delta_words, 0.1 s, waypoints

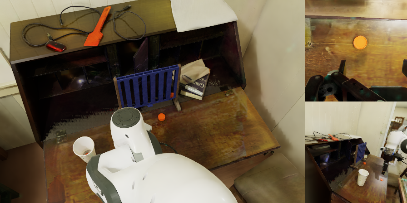R -69 820 297, -2 100 0, -94 -2 -34, 88. Camera 908, 0 81 59, 100 0 0

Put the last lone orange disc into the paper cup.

R right 14 down 46 near 7 ccw 2 tipright 1 close 1
